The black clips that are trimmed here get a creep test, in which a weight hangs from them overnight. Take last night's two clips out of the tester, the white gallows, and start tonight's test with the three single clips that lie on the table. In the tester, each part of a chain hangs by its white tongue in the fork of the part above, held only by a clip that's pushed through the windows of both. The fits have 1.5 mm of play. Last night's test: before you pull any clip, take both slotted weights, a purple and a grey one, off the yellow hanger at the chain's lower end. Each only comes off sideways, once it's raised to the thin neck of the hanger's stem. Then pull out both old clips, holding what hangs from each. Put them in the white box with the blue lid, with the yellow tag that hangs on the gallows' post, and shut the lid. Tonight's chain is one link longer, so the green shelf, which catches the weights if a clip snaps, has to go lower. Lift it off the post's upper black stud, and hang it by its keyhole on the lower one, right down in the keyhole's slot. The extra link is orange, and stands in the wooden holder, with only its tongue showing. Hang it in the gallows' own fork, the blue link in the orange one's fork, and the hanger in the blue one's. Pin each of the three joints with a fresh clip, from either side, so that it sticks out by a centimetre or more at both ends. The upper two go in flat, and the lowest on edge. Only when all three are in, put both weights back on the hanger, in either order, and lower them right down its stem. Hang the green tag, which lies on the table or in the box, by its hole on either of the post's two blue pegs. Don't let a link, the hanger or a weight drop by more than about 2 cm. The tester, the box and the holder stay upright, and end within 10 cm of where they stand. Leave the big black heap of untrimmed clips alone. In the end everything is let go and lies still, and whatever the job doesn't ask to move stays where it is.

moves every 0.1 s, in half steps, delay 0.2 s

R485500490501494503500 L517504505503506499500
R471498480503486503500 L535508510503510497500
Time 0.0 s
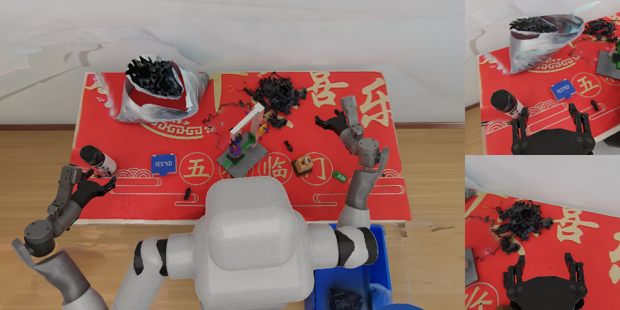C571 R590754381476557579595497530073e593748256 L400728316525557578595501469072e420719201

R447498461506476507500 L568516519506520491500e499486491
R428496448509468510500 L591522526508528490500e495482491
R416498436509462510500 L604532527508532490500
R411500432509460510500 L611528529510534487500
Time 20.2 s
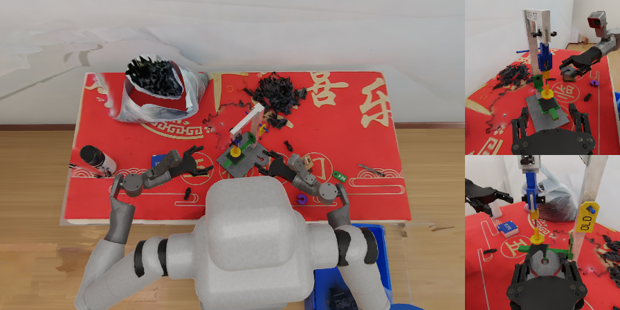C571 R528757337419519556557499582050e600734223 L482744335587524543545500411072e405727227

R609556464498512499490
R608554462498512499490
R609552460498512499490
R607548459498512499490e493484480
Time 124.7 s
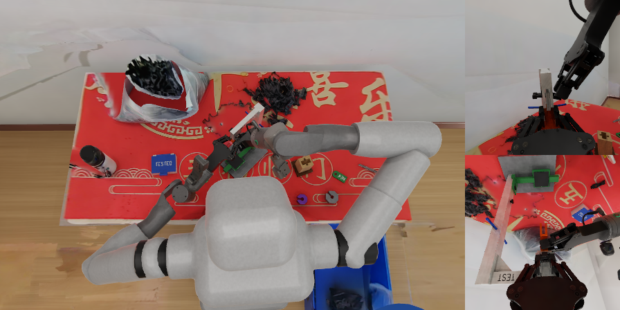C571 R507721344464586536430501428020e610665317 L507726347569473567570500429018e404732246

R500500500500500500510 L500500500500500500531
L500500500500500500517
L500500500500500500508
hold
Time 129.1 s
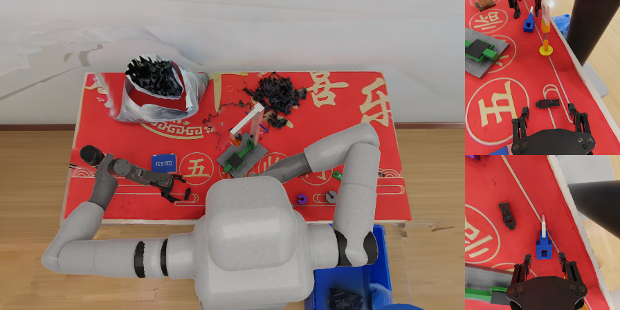C571 R522791306501600499456499410052e590692327 L453790314574564481475500403071e390710256

R501530498 L515526495498498499500e501500513
R501522498500504500500 L509520495
R500514500 L504514500
R500510500 L506510500
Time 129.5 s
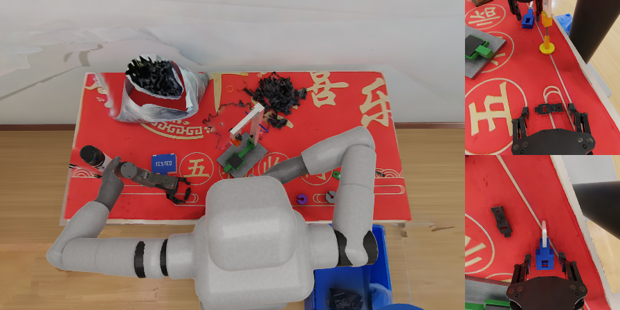C571 R522798306501600498456499410052e589696327 L456796313574564481476499403071e391712258

R500506500 L504504500
Le498492506
Le498492506
hold
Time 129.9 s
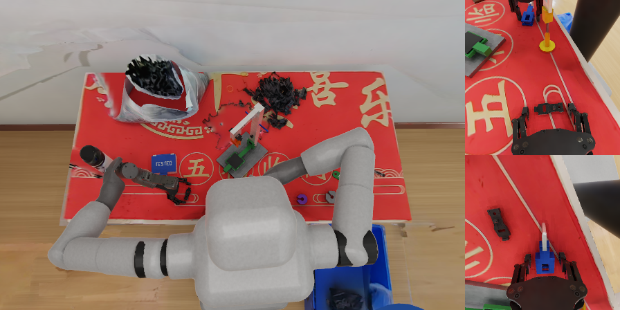C571 R522800306501600498455499411052e589697326 L457798313575564481476499403071e391713258

hold
hold
R500500500500500500460 L500500500500500500460
R500500500500500500460 L500500500500500500460
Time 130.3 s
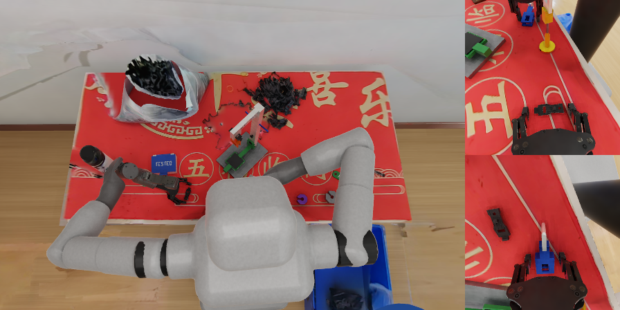C571 R522800306501600498455499411052e589697326 L457798313575564481476499403071e391712259

R500500500500500500461 L501502498500500500460
R500500500500500500469 L501502498500500500460
R500500500500500500469 L501502498500500500460
R500500500500500500469 L501502498500500500460
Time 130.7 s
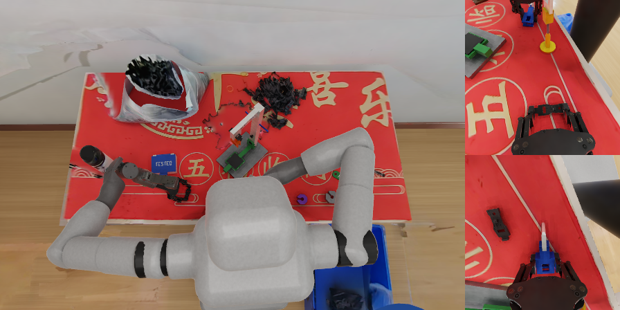C571 R522800306501600498455499411032e589697326 L457797313575564481476499403051e391712259

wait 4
R500484500 L500484500
R500470500 L500466500
R499464502499502502490 L499462502503504503490
R499466502497506503490 L499468502506510507490
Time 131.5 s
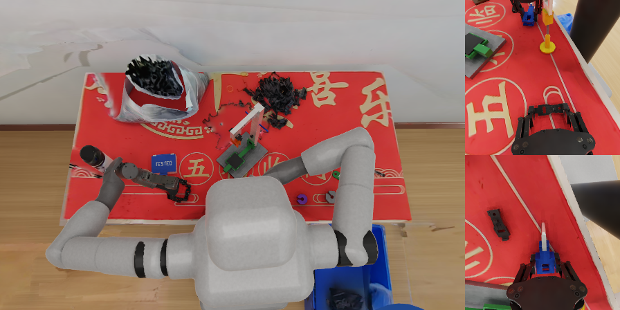C571 R522798305502600498455499411032e589697326 L457796313575564481477499403051e390711258

R499470504488518508490 L503476508516522515490
R496474505480530513490 L505482515523532522490
R492474514473544519490 L511486530530538527490e501494530
R487474523469550524490 L517494543536540529490e505500536
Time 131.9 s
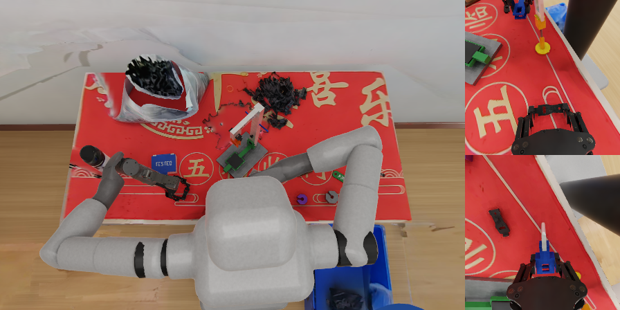C571 R522792305497600491447490416032e594693325 L456792313566572479466503406051e389708259

R486474529466552525490 L524494553540540529490
R485476531466552525490 L527494552541538527490
R484476535466552525490e555520455 L528494548541538527490
R483478536466552525490e548522457 L527494545540538529490
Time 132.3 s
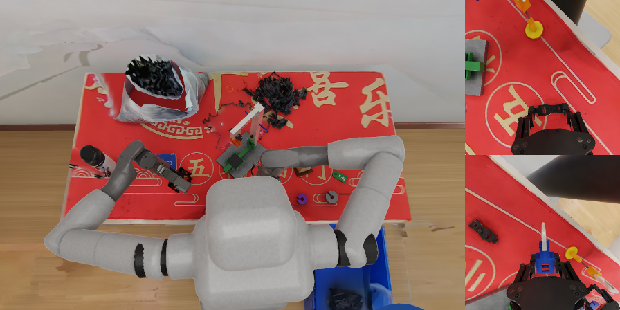C571 R519786308473592472427462444032e608693318 L457792322541590485439515422051e390709265

R485478537466552525490 L527494541540538529490
R487478538466552525490 L526496538541540527490e511502532
R487478538466552525490 L524496538538538528490e511500532
R488478536466552525490 L523496539540538529490
